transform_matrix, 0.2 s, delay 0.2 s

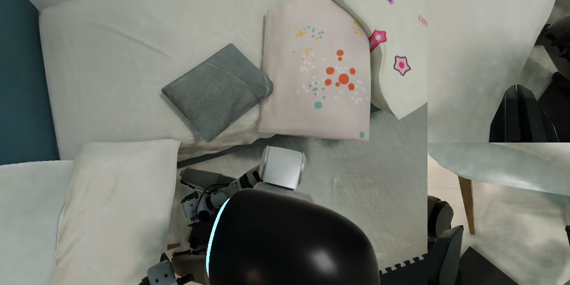R 196 14 464, 68 51 -52, 57 -82 -5, 78. L 201 129 634, 54 -59 -60, -79 -59 -14, 0. Camera 105 -31 1261, 8 -29 -95, -96 -27 0
right matrix: 0.453 0.574 0.682 0.196 0.264 -0.817 0.512 0.014 0.852 -0.051 -0.522 0.464; gripper: 0.078
left matrix: 0.277 -0.795 0.540 0.201 -0.553 -0.591 -0.587 0.129 0.786 -0.135 -0.603 0.634; gripper: 0.000

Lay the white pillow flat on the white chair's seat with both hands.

right matrix: 0.489 0.581 0.651 0.183 0.277 -0.811 0.515 0.006 0.827 -0.071 -0.557 0.456
left matrix: 0.271 -0.791 0.549 0.199 -0.541 -0.597 -0.593 0.130 0.796 -0.136 -0.590 0.644
